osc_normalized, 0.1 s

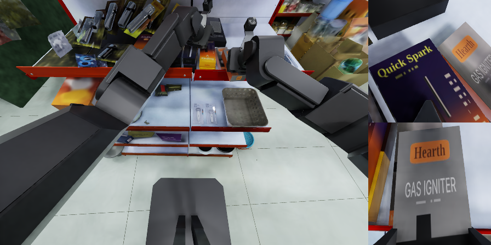R 639 -166 371, 70 1 -71, 2 -100 0, 50. L 763 -62 379, 49 -50 -71, -61 -78 12, 0. Base. Camera 216 26 656, 50 1 -87, 1 -100 -1

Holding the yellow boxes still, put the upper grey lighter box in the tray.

[-0.006, 0.004, 0.050, 0.006, -0.082, 0.028, 0.84, 0.000, 0.000, 0.000, 0.000, 0.000, 0.000, 1.00, 0.000, 0.000, 0.000]
